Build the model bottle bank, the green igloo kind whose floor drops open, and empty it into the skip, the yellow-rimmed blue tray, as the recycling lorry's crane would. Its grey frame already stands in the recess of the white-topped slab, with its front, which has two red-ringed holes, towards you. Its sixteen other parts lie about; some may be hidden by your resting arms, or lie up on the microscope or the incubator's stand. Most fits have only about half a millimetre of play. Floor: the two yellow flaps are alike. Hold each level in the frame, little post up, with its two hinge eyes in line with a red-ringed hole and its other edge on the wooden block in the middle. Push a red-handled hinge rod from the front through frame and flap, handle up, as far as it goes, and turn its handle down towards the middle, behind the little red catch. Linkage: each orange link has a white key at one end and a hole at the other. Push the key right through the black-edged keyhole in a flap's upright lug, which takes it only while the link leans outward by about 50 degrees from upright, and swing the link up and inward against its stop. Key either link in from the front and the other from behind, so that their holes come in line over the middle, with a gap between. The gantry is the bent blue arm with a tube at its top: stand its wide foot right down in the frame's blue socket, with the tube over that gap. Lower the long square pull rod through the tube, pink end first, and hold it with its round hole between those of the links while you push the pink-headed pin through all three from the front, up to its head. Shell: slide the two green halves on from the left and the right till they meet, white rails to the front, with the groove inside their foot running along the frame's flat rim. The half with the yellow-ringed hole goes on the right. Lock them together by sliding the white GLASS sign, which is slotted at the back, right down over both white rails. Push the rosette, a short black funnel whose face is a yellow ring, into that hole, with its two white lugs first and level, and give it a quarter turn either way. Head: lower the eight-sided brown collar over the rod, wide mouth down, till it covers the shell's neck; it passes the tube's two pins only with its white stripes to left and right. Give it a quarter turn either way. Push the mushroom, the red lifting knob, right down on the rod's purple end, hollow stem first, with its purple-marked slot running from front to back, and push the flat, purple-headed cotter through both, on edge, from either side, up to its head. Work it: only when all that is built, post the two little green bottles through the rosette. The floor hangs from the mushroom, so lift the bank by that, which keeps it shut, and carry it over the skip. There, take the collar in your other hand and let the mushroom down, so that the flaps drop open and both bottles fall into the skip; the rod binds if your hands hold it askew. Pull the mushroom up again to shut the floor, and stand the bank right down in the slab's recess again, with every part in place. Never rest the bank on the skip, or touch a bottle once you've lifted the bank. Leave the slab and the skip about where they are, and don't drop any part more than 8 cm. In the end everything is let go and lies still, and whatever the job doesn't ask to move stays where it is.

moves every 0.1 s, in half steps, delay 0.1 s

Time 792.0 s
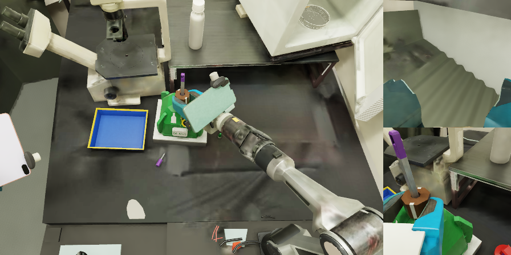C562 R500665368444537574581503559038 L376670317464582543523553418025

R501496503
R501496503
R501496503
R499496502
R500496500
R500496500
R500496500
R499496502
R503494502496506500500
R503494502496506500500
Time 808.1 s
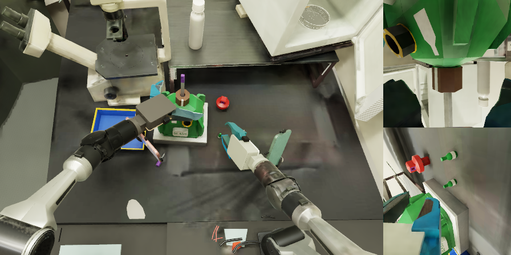C562 R539688351472557577489578438026 L504665368567530568430497571039

L504502498498510499500
L505500496499506497500
hold
hold
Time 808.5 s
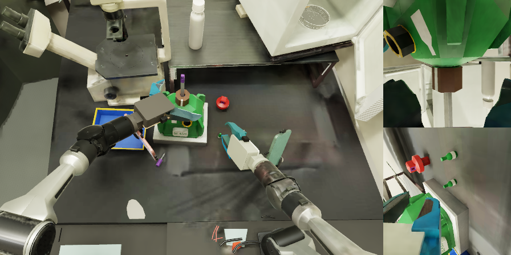C562 R539688351472557577489578438026 L504665368571530564433497575039

L504500498
L504500498
L504500498
hold
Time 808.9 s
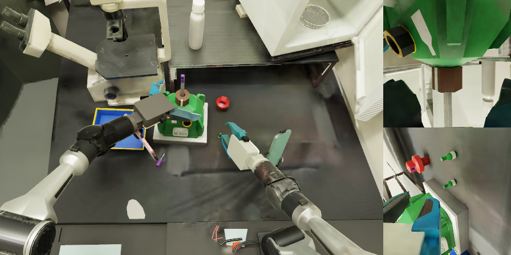C562 R539688351472557577489578438026 L504665368571530564434498575039

hold
L503500499498500499514
L503500499498500499511
L502500501499500497506
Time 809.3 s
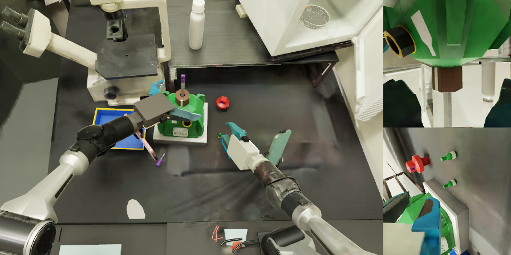C562 R539688351472557577489578438026 L504665368571530564434498575047

hold
hold
L501496498
L501494498
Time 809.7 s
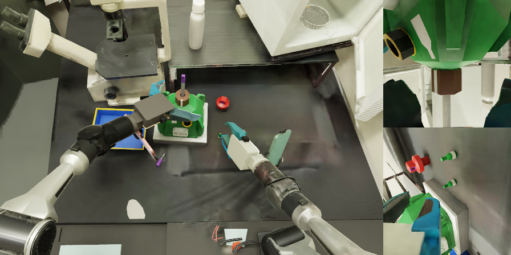C562 R539688351472557577489578438026 L504666368571530564434498575050

L501496498
hold
hold
hold
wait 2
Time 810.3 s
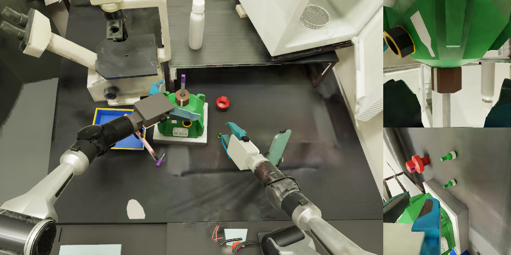C562 R539688351472557577489578438026 L504665368571529564434499575050

hold
L496500495
L490498489
L486496484
L483490482
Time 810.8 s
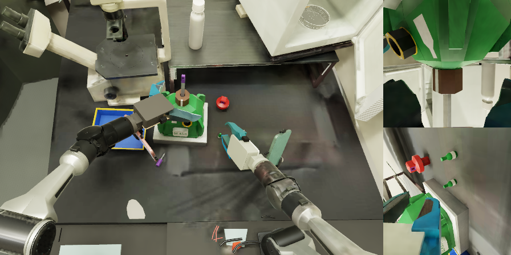C562 R539688351472557577489578438026 L503666367571529564434500575050

L484488483
L490490487
L491492488
L491494485
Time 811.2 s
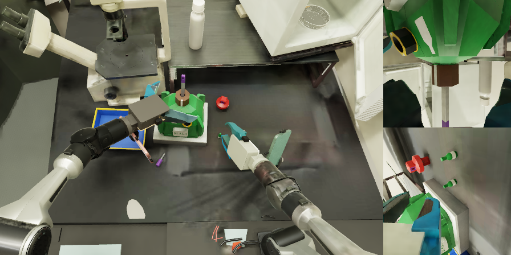C562 R539688351472557577489578438026 L500664366571529564433499574050

L489492484
L489492484
L493494489
L496496491
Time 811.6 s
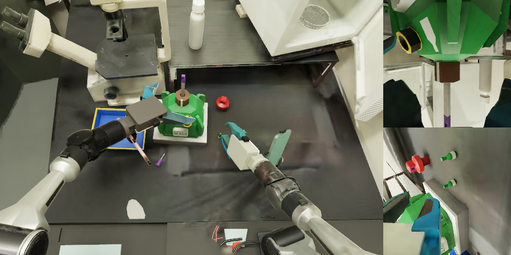C562 R539688351472557577489578438026 L499664364571529564434499575050

L499498494
L500498496
L500498496
L500496496
L500496496
L500496496
L500496496
L500496496
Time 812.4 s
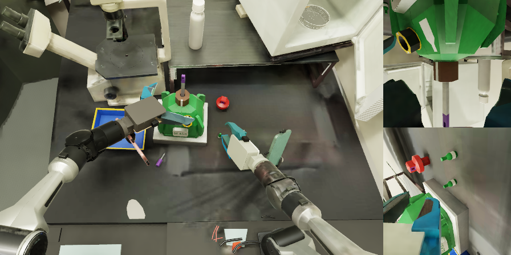C562 R539688351472557577489578438026 L498664364571529564433499575050

L500498496
hold
hold
hold
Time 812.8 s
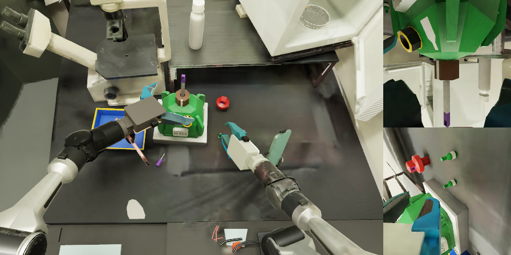C562 R539688351472557577489578438026 L498663363571529564434499575050

hold
R500498504495508511506
R501496510493516524506
R502490515487528544509
R503482523484536556507
R504474531483542569510
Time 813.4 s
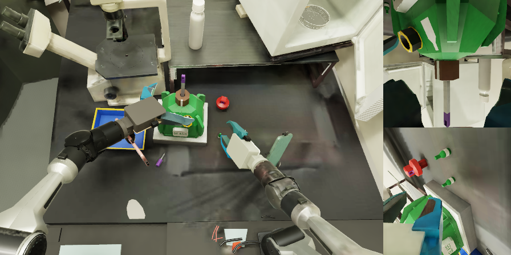C562 R539689352472558577471571436035 L498663363571529564434499575050

R506468536483546577507
R509464539483548581510
R510462537482548583508
R513460536482548583511
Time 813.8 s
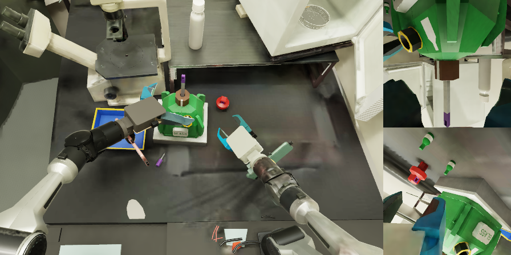C562 R540686356470554578430543443048 L498663363571529564434499575050

R513458536482546583507
R513458536483546586500
R512456533483544586500
R512456531483542586500
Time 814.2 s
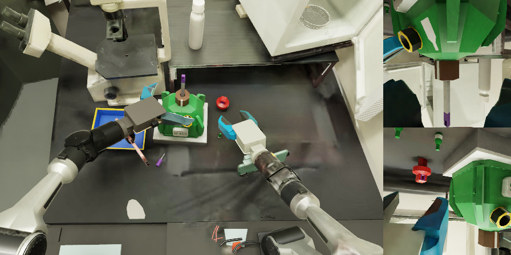C562 R541681361468549581406497465056 L498663363571529564434499575050

R512454531483542586500
R510456530483540586500
R512458531482538587500
R510460530482536587500
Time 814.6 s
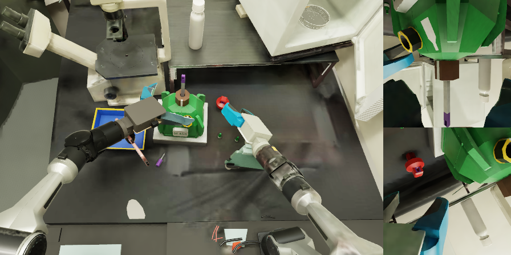C562 R543676365467542584415448492056 L498663363571529564434499575050

R507462528480534586500
R504468528478532585500
R503472530477532587500
R500482531474530588500
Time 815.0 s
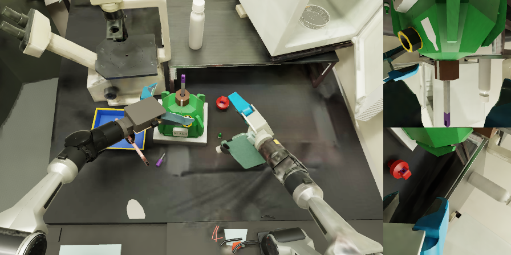C562 R543671369465536586451414516056 L498663363571529564434499575050

R497490531474528588500
R495500532473526586500
R493508534471526585500
R493518534467526585500
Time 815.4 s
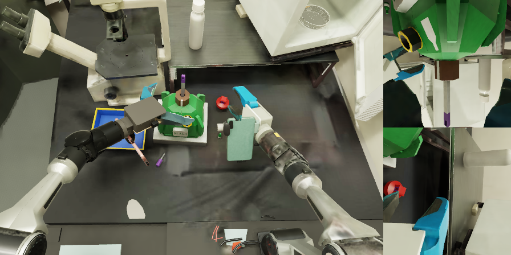C562 R542672374463533587502407536056 L498663363571529564434499575050

R493524534465524587500
R495534535464524586500
R493542534465524584500
R495550532463524583500
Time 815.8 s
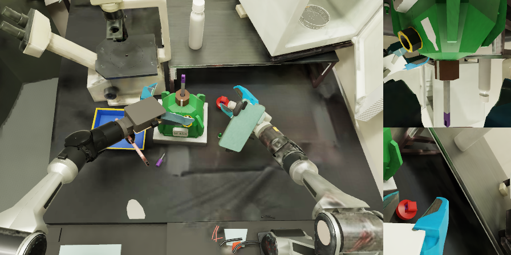C562 R540679378460533585551431551056 L498663363571529564434499575050

R499554532463526583500
R504552531466526578500
R508548529469524570500
R511534523476520554500
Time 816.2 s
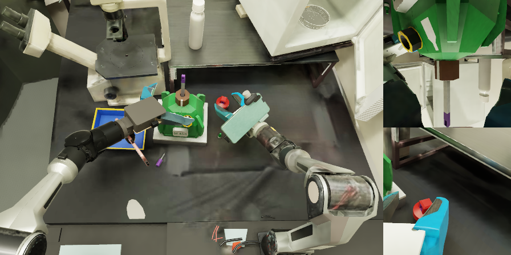C562 R539690382457535583581474553056 L498663363571529564434499575050

R511522521484516542500
R509506515494510522500
R509494512501506510500
R509488512
